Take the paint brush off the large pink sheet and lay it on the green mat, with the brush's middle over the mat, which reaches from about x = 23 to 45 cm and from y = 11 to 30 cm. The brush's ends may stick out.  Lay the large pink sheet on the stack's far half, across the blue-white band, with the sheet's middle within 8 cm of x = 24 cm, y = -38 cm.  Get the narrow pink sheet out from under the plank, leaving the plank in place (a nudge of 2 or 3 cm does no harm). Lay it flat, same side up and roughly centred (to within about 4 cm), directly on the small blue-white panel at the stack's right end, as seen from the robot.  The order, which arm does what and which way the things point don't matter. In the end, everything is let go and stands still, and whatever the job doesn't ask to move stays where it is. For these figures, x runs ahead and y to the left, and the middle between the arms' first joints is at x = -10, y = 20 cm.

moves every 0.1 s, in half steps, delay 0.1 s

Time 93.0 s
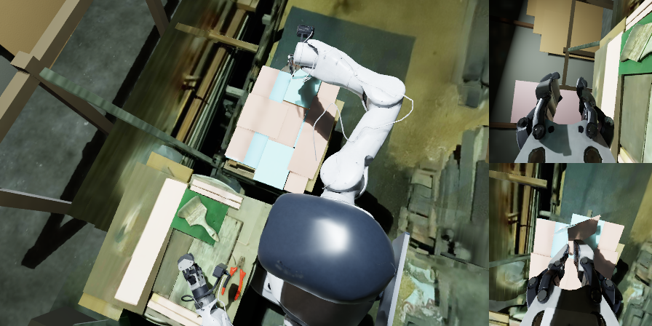C574 R566764445509582556599500485008e610688354 L447761235456500590516598508029e499713119

hold
hold
hold
hold
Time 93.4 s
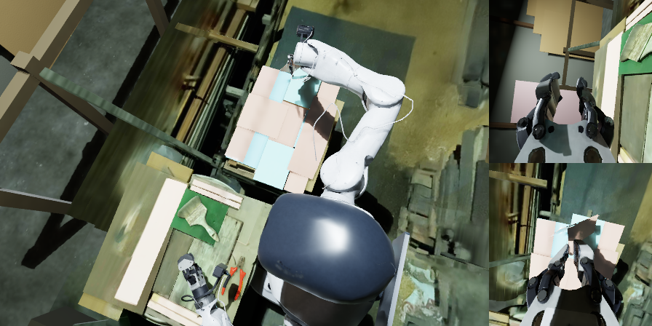C574 R565764445509582556599500485008e610688355 L447761235456500590516598508029e499713119

R515502529503506498492
R530502554510512497492
R528502551510512497492
R530506550508512498492
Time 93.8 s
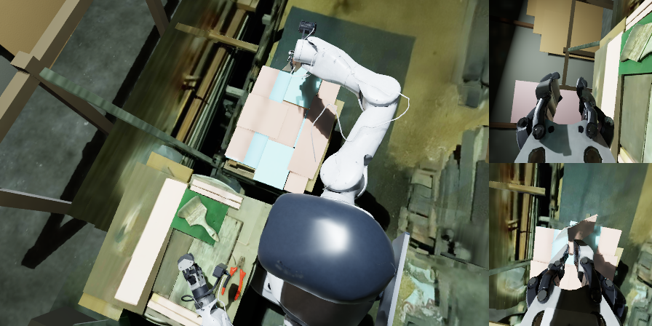C574 R568763451512580558598500481008e608689356 L447761235456500590516598508029e499713119

R533506560510514497492
R531504552510514497492
R525520546510514497492
R527536549510514497492
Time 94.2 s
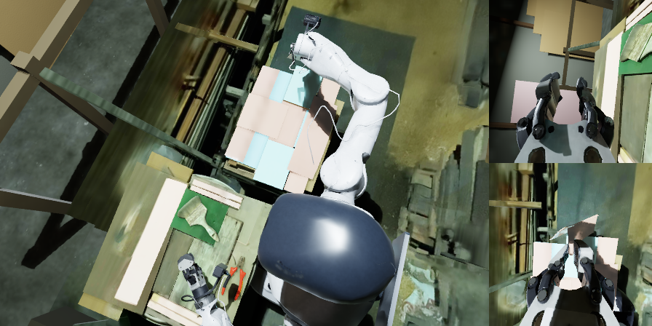C574 R574764463520575563595500470008e601694359 L447761235456500590516598508029e499713119

R523532535507510496492
R515544517503508494492
R509564511501506495492
R504552502
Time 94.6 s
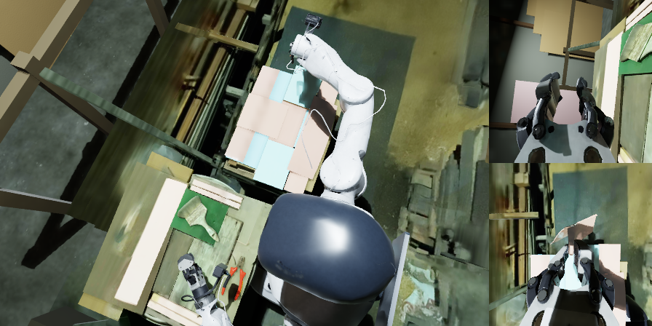C574 R578770469526572565593499464008e593699361 L447761235456500590516598508029e499713119

R504548491497502495492
R500558484497502495492
R495548484
R493536469489500502492
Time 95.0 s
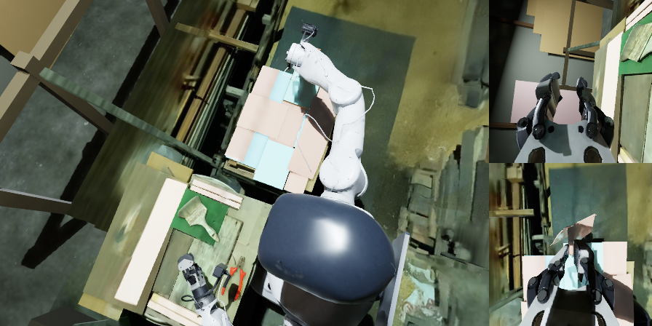C574 R577783468529572563593496462008e588704362 L447761235456500590516598508029e499713119

R489536453482502506492
R489528462483500503492
R486526462483500503492
R484532449482502506492
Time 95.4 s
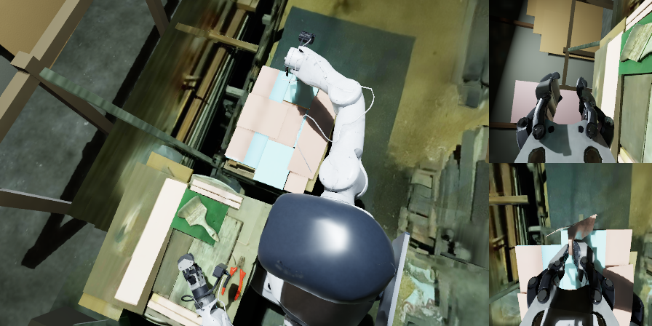C574 R574790460527579555592495462008e588704362 L447761235456500590516598508029e499713119

R484526458487500505492
R489526458486498504492
R486532448481500504492
R489526458485500502492
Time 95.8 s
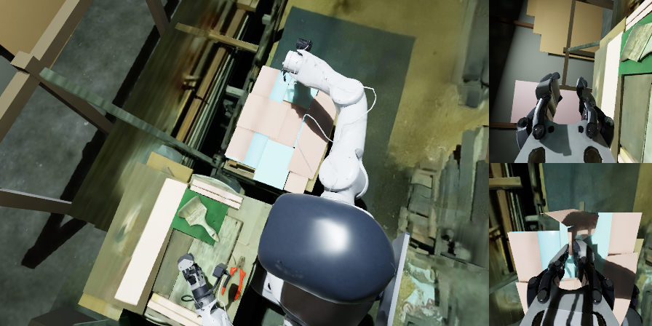C574 R570796451524586545592495462008e589703362 L447761235456500590516598508029e499713119

R489526458486500504492
R484534445480500505492
R488528456485500502492
R488528460488500503492
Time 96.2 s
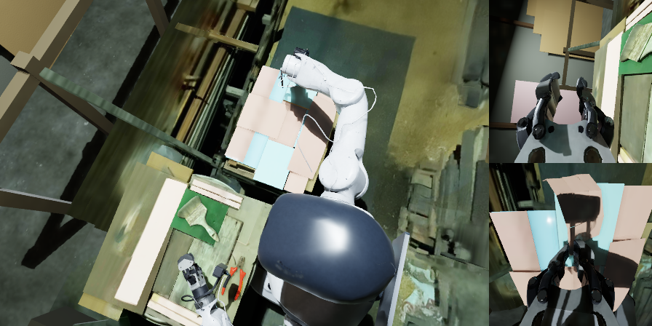C574 R567801441521591535593493463008e590703362 L447761235456500590516598508029e499713119

R486532453486500504492
R487530454486500504492
R490526464486500504492
R493524472489500504492
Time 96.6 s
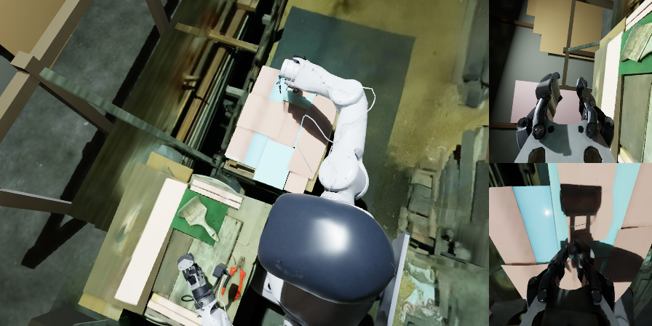C574 R564806434519594528593493463008e590704362 L447761235456500590516598508029e499713119

R495520480493500504492
R499516482492500502492
R500510488
R500508493497498502492
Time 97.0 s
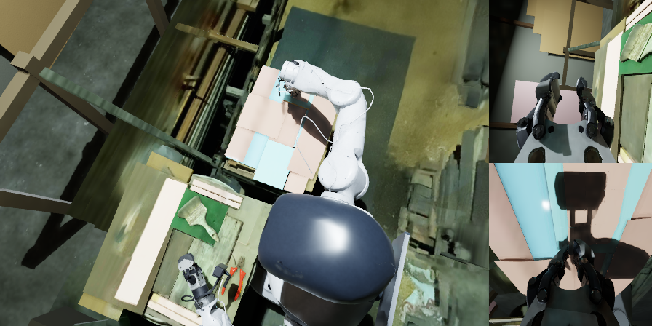C574 R562810429516597521593493463008e589705362 L447761235456500590516598508029e499713119

R500510493
R501512490495500503492
R500512488493500504492
R500512488495500503492
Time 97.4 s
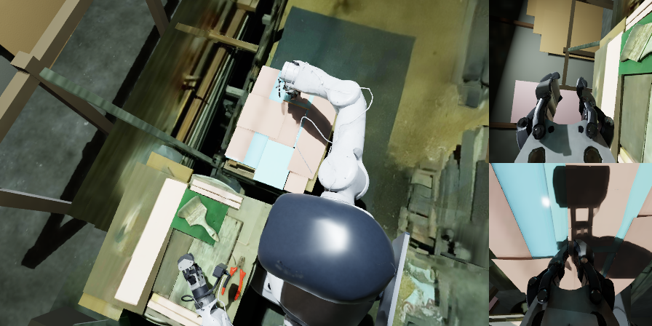C574 R562812428513597518593494464008e589705362 L447761235456500590516598508029e499713119

R500508493
R502506496
R502502499
hold
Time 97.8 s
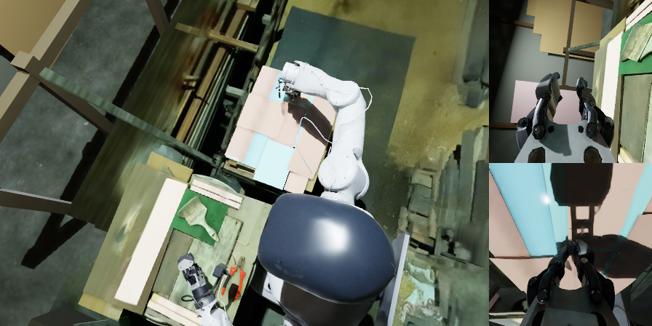C574 R562813426512598517593495464008e589706362 L447761235456500590516598508029e499713119

hold
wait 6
R500500500500500500524
R500500500500500500524
R500500500500500500518
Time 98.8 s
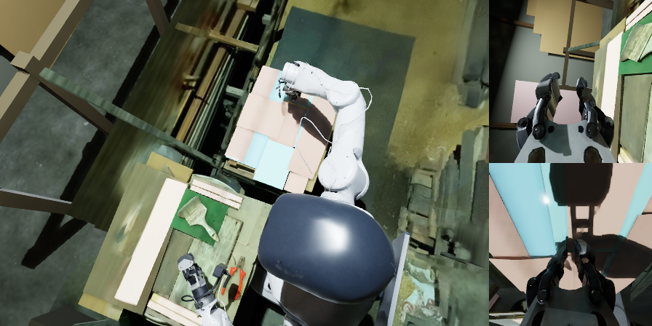C574 R562813426512598516593494464020e589706362 L447761235456500590516598508029e499713119

hold
hold
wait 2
R502468511506500499500
R502434522512500497500
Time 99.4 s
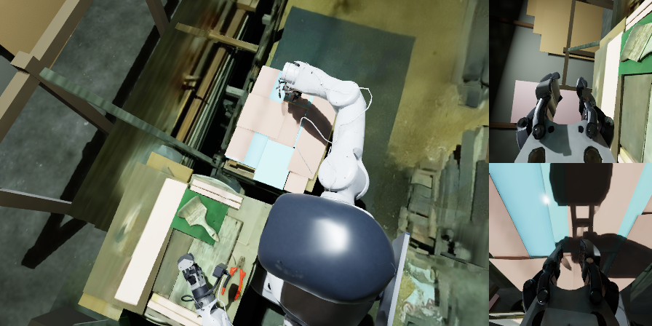C574 R562812426513598517593494464031e589705362 L447761235456500590516598508029e499713119

R497414530515500498500
R494414529514498496500
R494414529516498495500
R493414527517500497500
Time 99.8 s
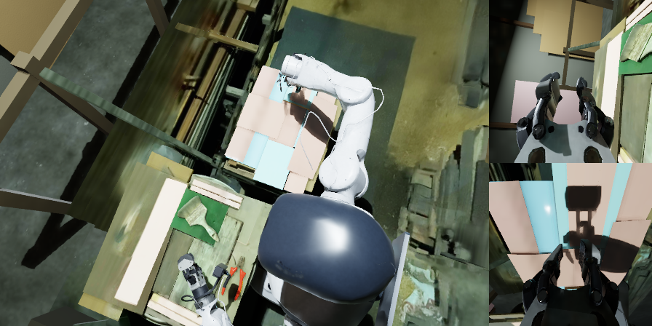C574 R563797432517595527593493464031e595699361 L447761235456500590516598508029e499713119

R494448517510500501500
R500482504
hold
hold
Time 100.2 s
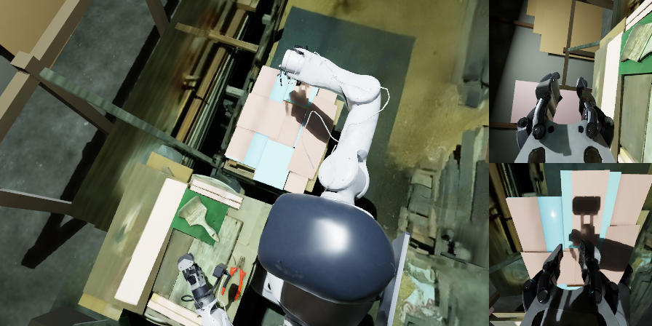C574 R562788435517593532593496464031e598696360 L447761235456500590516598508029e499713119

hold
hold
hold
hold
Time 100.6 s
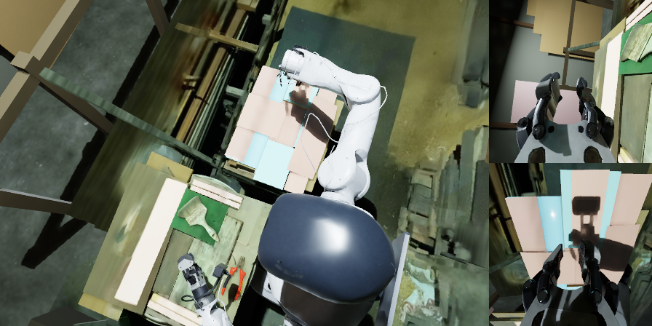C574 R562788435517593532593496464031e598695360 L447761235456500590516598508029e499713119

hold
hold
hold
hold
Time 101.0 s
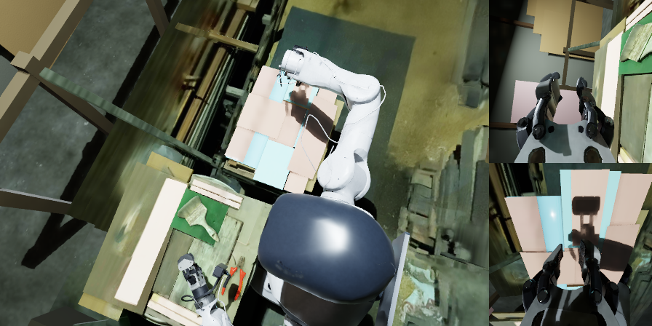C574 R562788434517593532593495464031e597695360 L447761235456500590516598508029e499713119

hold
hold
hold
hold
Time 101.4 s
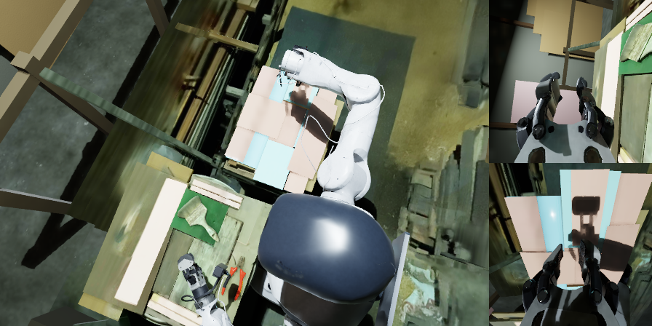C574 R562788434517593532593495464031e597695360 L447761235456500590516598508029e499713119

hold
hold
hold
hold
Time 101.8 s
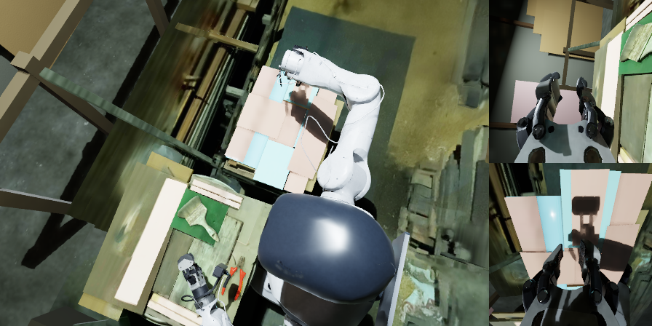C574 R562788434517593532593495464031e597695360 L447761235456500590516598508029e499713119

hold
hold
hold
hold
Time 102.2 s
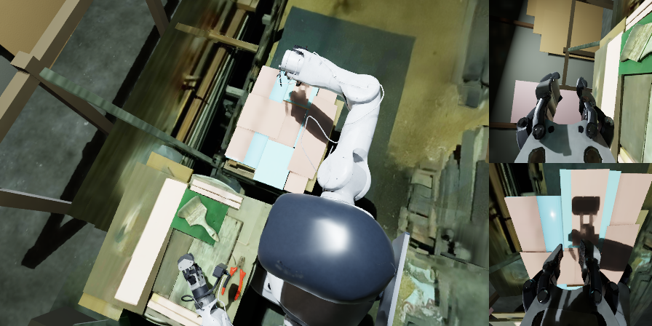C574 R562788434517593532593495464031e597695360 L447761235456500590516598508029e499713119

hold
hold
hold
hold
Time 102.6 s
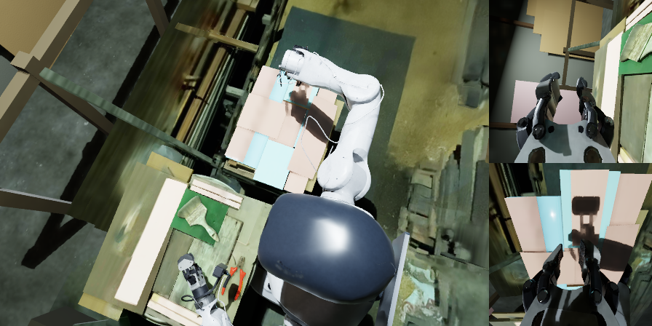C574 R562788434517593532593495464031e597695360 L447761235456500590516598508029e499713119

done
